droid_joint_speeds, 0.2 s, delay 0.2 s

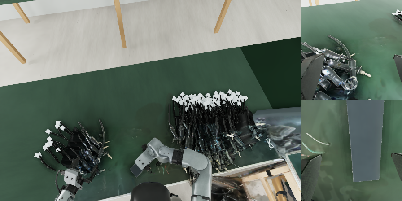R joints -98 -31 81 2 10 31 74, 259 7 72, -8 10 -99, 76 65 0, 82. L joints -7 23 65 -37 -5 58 -81, 221 286 158, 90 -34 -26, -34 -94 6, 82. Camera 74 16 1054, 45 -1 -89, -1 -100 1

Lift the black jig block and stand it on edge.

[0.00, 0.11, 0.03, 0.17, -0.04, -0.14, 0.00, 0.00, 0.00, 0.00, 0.00, 0.00, 0.00, 0.00, 0.00, 0.00]
